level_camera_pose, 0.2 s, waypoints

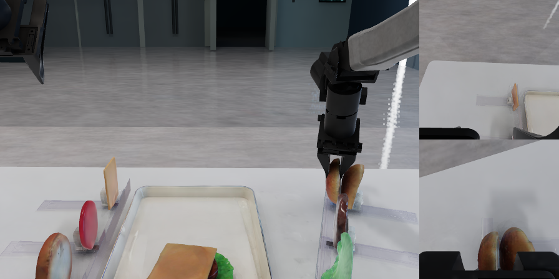R 249 338 694, 13 92 38, 95 0 -32, 19. L -302 117 590, -1 65 76, 100 0 2, 73. Camera 413, 0 35 94, 100 0 0
R562585423513592538595500468019 L425529397499565576600500502073

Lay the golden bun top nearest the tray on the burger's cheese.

R561575424513592538595500468017
